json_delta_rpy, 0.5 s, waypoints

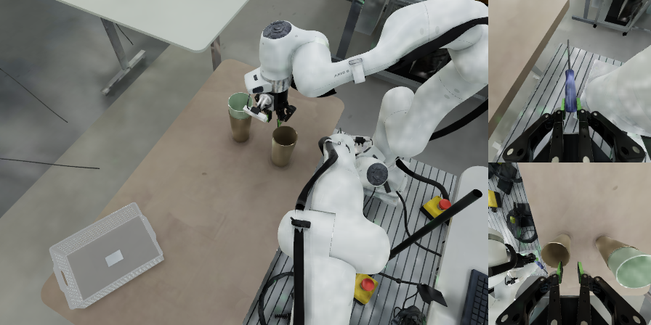R 376 -212 211, -7 0 -100, 99 -9 -7, 32. L 101 -343 -53, 25 -53 -81, -90 -43 1, 25. Camera 155 420 1056, 24 -45 -86, -88 -47 0

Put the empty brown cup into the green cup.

{"right": {"position": {"x": -5.4, "y": 1.3, "z": -34.1}, "rotation": {"roll": 0.3, "pitch": -0.3, "yaw": -0.3}}, "left": {"position": {"x": -5.1, "y": 35.2, "z": 21.8}, "rotation": {"roll": 3.9, "pitch": 0.4, "yaw": -0.4}, "grip": 0.01}}
